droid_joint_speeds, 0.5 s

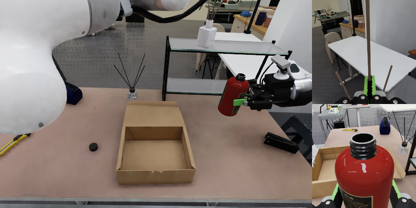R joints 44 -27 -54 -147 60 111 -123, 421 -262 221, 9 97 -24, 100 -9 0, 70. L joints -49 33 9 -55 -12 168 10, 665 -201 551, 72 -67 -18, -68 -74 0, 3. Camera -54 20 554, 78 -3 -62, 0 -100 4

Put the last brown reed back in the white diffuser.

[0.00, 0.00, 0.00, 0.00, 0.00, 0.00, 0.00, 0.66, 0.00, -0.04, -0.02, -0.13, -0.01, 0.09, 0.02, 0.99]
